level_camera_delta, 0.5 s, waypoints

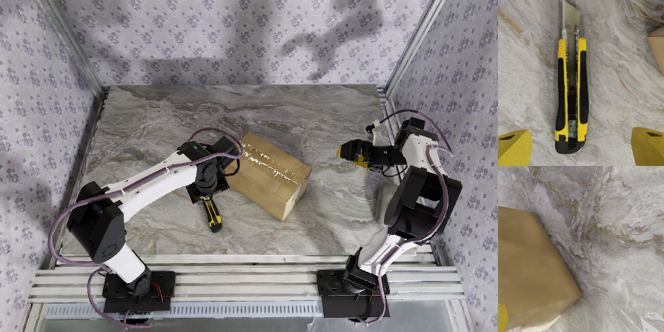R 307 820 506, -67 65 35, 73 67 13, 93. L -118 841 400, -5 98 18, 90 -3 43, 56. Camera 957, 0 86 50, 100 0 0

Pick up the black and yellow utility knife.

R490486488490493516500 L495499494497499503499
